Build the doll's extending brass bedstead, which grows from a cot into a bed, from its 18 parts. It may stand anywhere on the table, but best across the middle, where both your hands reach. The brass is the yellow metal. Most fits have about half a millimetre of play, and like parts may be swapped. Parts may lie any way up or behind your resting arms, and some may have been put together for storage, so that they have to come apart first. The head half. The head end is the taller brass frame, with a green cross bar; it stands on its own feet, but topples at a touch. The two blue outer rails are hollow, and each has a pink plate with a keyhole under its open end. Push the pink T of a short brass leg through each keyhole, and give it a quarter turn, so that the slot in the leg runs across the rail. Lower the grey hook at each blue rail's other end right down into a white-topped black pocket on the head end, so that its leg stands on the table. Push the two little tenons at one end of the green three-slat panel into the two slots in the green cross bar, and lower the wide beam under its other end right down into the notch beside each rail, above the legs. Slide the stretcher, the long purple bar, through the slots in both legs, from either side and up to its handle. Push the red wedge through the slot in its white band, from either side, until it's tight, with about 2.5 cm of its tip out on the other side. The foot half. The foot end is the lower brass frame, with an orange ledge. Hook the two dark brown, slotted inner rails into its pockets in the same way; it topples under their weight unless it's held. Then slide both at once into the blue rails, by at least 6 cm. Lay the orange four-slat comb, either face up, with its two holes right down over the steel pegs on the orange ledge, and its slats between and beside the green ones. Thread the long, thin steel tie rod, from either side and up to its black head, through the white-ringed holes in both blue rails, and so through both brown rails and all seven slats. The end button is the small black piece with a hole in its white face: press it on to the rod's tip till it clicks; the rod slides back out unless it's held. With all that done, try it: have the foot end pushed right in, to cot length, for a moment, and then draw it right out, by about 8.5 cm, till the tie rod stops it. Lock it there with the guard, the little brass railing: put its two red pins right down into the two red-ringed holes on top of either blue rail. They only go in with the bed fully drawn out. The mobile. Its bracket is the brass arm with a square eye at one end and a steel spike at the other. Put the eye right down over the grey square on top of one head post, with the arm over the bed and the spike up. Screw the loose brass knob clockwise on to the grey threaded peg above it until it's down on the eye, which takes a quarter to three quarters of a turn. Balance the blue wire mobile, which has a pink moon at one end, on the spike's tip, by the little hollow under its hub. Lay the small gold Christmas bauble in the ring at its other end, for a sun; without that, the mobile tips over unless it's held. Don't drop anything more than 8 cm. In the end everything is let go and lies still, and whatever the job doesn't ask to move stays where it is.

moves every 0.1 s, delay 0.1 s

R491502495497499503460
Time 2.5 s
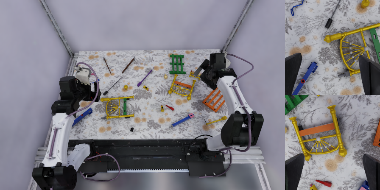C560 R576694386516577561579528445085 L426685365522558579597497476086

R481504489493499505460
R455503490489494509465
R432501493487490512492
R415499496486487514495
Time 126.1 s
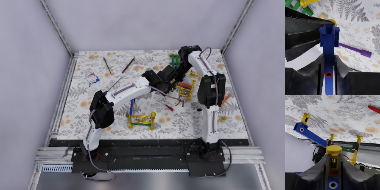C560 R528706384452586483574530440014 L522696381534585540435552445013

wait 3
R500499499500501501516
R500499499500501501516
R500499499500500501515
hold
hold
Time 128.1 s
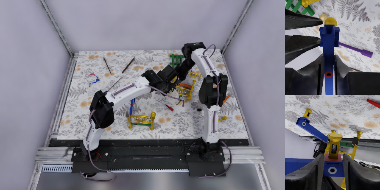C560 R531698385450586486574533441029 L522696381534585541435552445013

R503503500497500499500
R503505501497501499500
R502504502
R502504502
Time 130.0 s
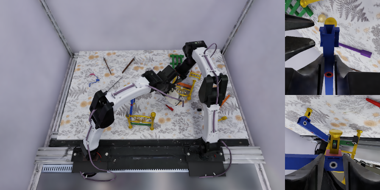C560 R532699385451586484573531439029 L522697381533585540436552443013

R527492490504498496500 L483502490488475493490
R540485485506499495500 L478503487484466491490
R551476476509500493500 L476505485482460489490
R554467472512500493500 L477506484481456488490
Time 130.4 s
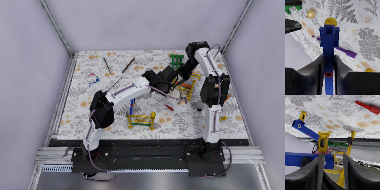C560 R540699383454588485574528438029 L518699378529588538454547425013

R550465465514499492500 L480507485482454487490
R546468463513499492500 L482507486483453487490
R541477457512499492500 L484508487484452487490
R539482456511500492500 L485510489484451487490
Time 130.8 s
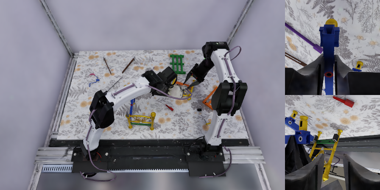C560 R556688370461592497573529439029 L513703373523591534500535406013

R534487453512501492500 L487511490484450488490
R530488453514502491500 L488513490485450489490
R521494453517504492500 L490515490485450490490
R515499453519505492500 L491515489486449490490
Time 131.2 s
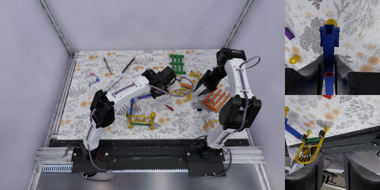C560 R564685356466594506572530437029 L510706370519593532539523411013

R505509458521507494500 L493513490487449491490
R499515465522509496500 L493512492488448491490
R487523477524510500500 L495512493489448492490
R479527488525511504500 L495512494490448492490
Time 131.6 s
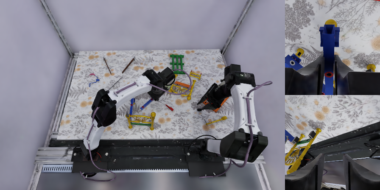C560 R563689338471593525568538438029 L509710366514595529576508436013

R468528501525509511500 L496511496491449493490
R460526510526507516500 L497511497492450493490
R452521518524504522500 L496510499493459495490
R447517521523502526500 L496509501495468498490
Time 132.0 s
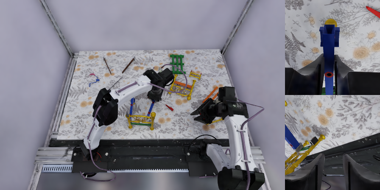C560 R553701332466583543559555441029 L510714365509596526597498474013

R442508522519499528500 L495506502496479500490
R440502521517497529500 L495504501497487502490
R439496518513496529500 L495501501498493502490
R440492515512496529500 L495499502499496502490
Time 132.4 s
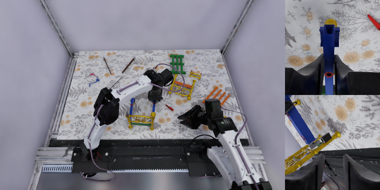C560 R537709332446569549547572450029 L510716365506597525599496489013

R443491509510496526500 L495498503499497502490
R445492506508497523500 L495498502499497502490
R458496502506497516500 L496498503499498502490
R469501500504498511500 L496500501
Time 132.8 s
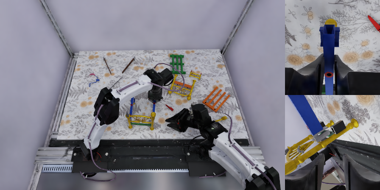C560 R520713328429558541538580453029 L509715365506597525600496492013

R483496505505500507500 L497502500
R490493509506502506500 L498502499
R494490509507502505500
R495491508507501504500
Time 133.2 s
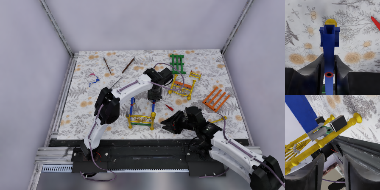C560 R518713328428556541535580452029 L509715365504597524600498492013

R496493506506500503500
R496495505505500503500
R497495504505500503500
R497495503504500502500
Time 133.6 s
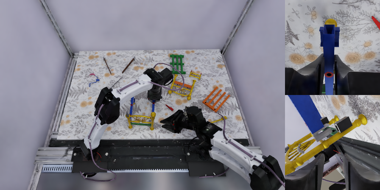C560 R517713329428554543534582454029 L509715365504597524600498492013

R498496503503500502500
R499497502
R500498501
hold
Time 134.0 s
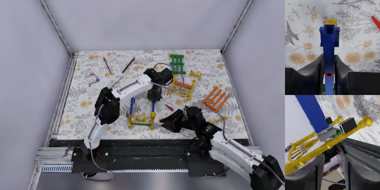C560 R517711330427551545532584456029 L509715365504597524600498492013

R501502499
R501502499
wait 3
L502500499
L504501498500501499490
L504503497
L503505496
L502506495
L501507494
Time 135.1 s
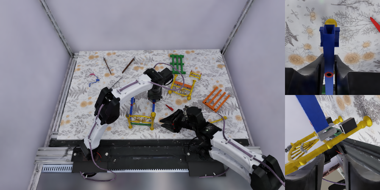C560 R517712330427552545532584456029 L509715366505597525600497492013

L499507493
L498506493
L498505493
L498505493
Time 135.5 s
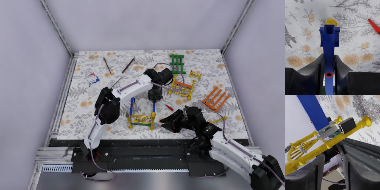C560 R517712330427552544533583456029 L510716366505597525600497492013

L497504493
L499500496
L501497498
L501496498
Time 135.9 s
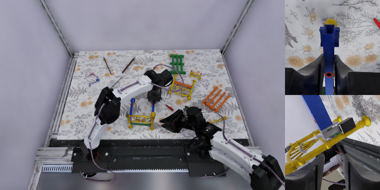C560 R517712330427552544533583456029 L508718365504597524600498492013

L501496498
L501496498
L501496498
L501496499
L501496499
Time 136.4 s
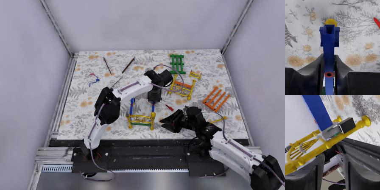C560 R517712330427552544533583456029 L509718364504597524600498492013

L500496501
L500496501
L500496501
L500497501
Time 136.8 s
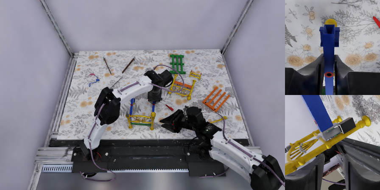C560 R517712330427552544533583456029 L509718364504597524600498491013

hold
hold
hold
hold
L502500501
L501500500
L501501499
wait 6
R505504494502495495500
R510507488504490490500
R516494493515485486500
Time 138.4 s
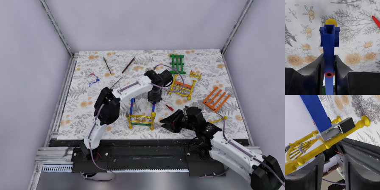C560 R518713329428554543536583457029 L509717364505597524600497492013

R518478500526481485500
R515466508535477485500
R510463510540473484500
R507473507540470481500
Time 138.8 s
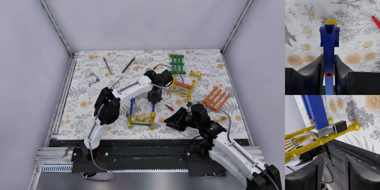C560 R524708331429552547552584485029 L509717364505597524600497492013

R506480506540470480500
R505484508540470480500
R504485510541470480500
R503484511541470481500
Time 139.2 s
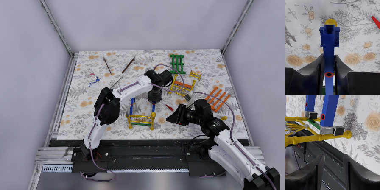C560 R526707333426551545566568532029 L509717364505597524600497492013

R502483513542469482500
R501483513542469483500
R500484514543469483500
R497484513543469484500
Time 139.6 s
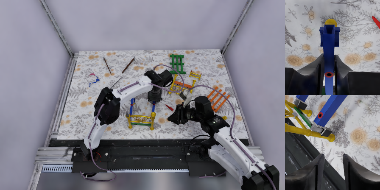C560 R528707335424550542564543564029 L509718364505597524600497492013

R496482514544469485500
R492481513545468487500
R490479513546467488500
R488479512547467490500
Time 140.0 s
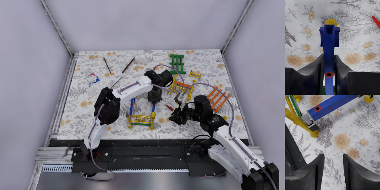C560 R529708338421548537544503590029 L509718364505597524600497492013

R487481510546467490500
R485483507546467491500
R484488503545467491500
R484492498544467492500
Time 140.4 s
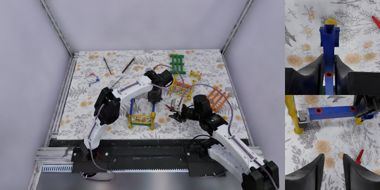C560 R528706341416544533520468593029 L509718364505597524600497492013

R484497495544467493500
R483498491544468494500
R482497488545467496500
R480496484545467498500
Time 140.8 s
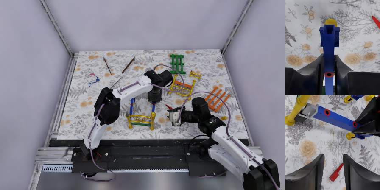C560 R525709340412542524490436576029 L509718364505597524600497492013

R480496482546467500500
R483506478537472501500
R487514475529476501500
R491511480518483502500
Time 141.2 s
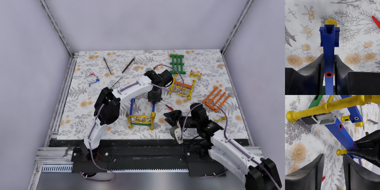C560 R521713336409538514472416546029 L509718364505597524600497492013

R493504487511488502500
R494495494507492503500
R494493495504494503500
R495495495502495503500
